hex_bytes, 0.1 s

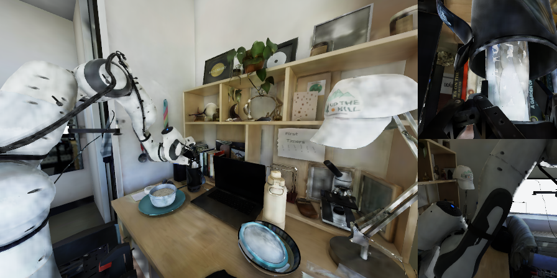R -104 278 906, 34 70 63, -89 3 45, 57. Camera 483, 0 13 99, 100 0 0

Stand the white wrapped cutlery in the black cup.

7FC8057F88037FC8072A3
